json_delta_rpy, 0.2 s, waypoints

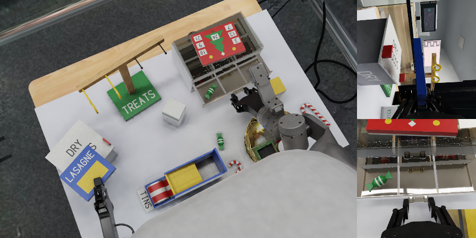R 351 -280 51, 71 1 -70, 2 -100 0, 35. L 278 166 166, 99 -16 -5, 5 -1 100, 12. Camera 123 31 1012, 24 -12 -96, -44 -90 0

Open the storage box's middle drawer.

{"right": {"position": {"x": -2.2, "y": -1.6, "z": 0.0}, "rotation": {"roll": -0.2, "pitch": 0.0, "yaw": -0.1}, "grip": 0.38}, "left": {"position": {"x": 4.1, "y": 0.3, "z": 5.5}, "rotation": {"roll": -0.1, "pitch": -0.8, "yaw": 0.1}, "grip": 0.08}}
